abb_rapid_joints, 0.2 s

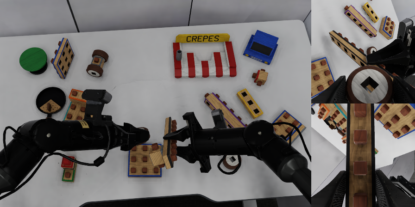R joints 19 81 -42 69 45 27, 249 -67 185, 20 77 -61, -76 -27 -59, 31. L joints -33 80 -62 -44 45 8, 254 17 257, 19 -73 -66, -36 -68 64, 51. Camera 24 -13 940, 40 -2 -92, -6 -100 0
T_ROB_R: MoveAbsJ [18.9,81.1,-41.7,69.3,45.0,26.6], vmax, fine, tool0;
T_ROB_R: g_MoveTo 31.2;
T_ROB_L: MoveAbsJ [-33.2,80.0,-62.3,-44.1,45.2,8.3], vmax, fine, tool0;
T_ROB_L: g_MoveTo 50.9;

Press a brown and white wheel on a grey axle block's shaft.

T_ROB_R: MoveAbsJ [18.9,81.2,-41.7,69.3,45.0,26.6], vmax, fine, tool0;
T_ROB_R: g_MoveTo 0.0;
T_ROB_L: MoveAbsJ [-32.8,82.5,-64.2,-50.5,47.8,12.4], vmax, fine, tool0;
T_ROB_L: g_MoveTo 10.1;
